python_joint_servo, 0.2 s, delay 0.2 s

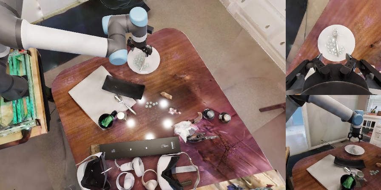R joints -191 -45 71 -115 -90 -59, 765 -15 134, 0 0 -100, 74 -68 0, 85. Camera 637 -489 948, 8 26 -96, 96 -29 0
arm.servo_j([-3.338, -0.793, 1.233, -2.014, -1.570, -1.024])
arm.gripper.move(0.085)

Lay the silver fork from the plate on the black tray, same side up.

arm.servo_j([-3.314, -0.661, 1.146, -2.051, -1.569, -1.161])
